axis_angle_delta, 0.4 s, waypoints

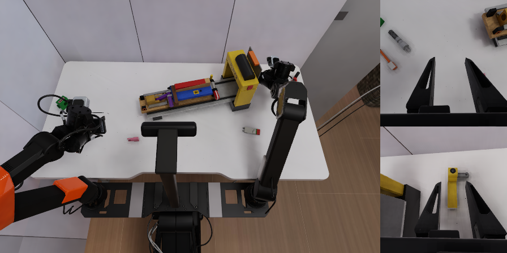R 553 -369 46, 81 34 -47, 18 -92 -34, 32. L 223 275 181, 76 -2 -65, 0 -100 3, 40. Camera -178 -37 896, 46 -2 -89, -1 -100 2

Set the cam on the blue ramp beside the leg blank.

right position: 2.9 1.1 -1.8; rotation: -0.68 0.73 0.00 2.2; gripper: 3.1
left position: 0.0 0.0 0.0; gripper: 4.0
